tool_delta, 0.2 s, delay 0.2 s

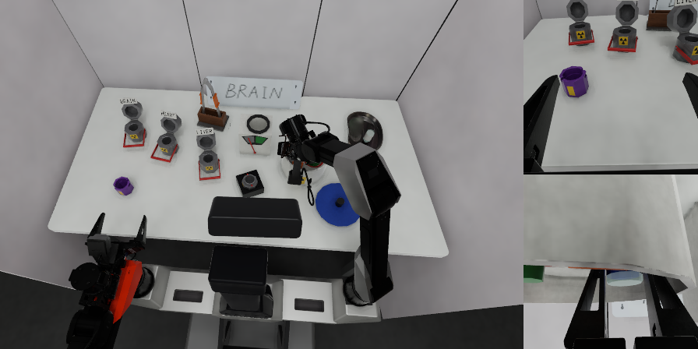R 130 811 530, 4 87 50, -100 -1 10, 27. L -355 762 263, 4 2 100, 100 4 -4, 103. Camera 899, 2 88 48, 100 -2 0

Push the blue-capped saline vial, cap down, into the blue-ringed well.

R503500505501501500473
